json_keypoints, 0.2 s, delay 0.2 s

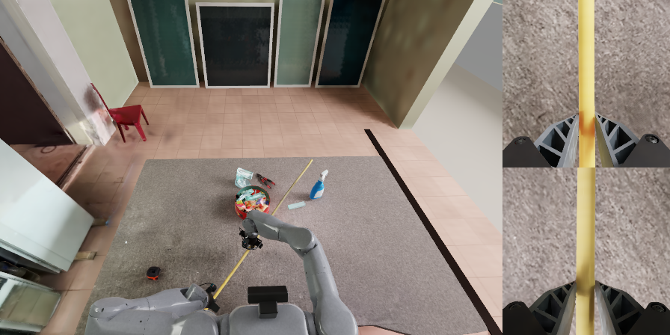R 449 35 83, -10 8 -99, 60 80 1, 15. L 195 230 58, 23 -17 -96, -60 -80 0, 14. Camera -112 58 1326, 69 -3 -72, -3 -100 1
{"right": {"points": [461.0, 25.4, 202.5, 439.0, 21.6, 83.3, 459.9, 49.1, 83.6]}, "left": {"points": [167.5, 251.0, 173.0, 184.5, 217.0, 57.9, 204.9, 244.0, 57.9]}}

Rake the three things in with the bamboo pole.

{"right": {"points": [456.5, 27.8, 178.0, 435.1, 32.3, 59.6, 447.1, 48.3, 59.7]}, "left": {"points": [162.6, 253.8, 161.8, 180.1, 228.0, 45.4, 192.3, 243.9, 45.5]}}
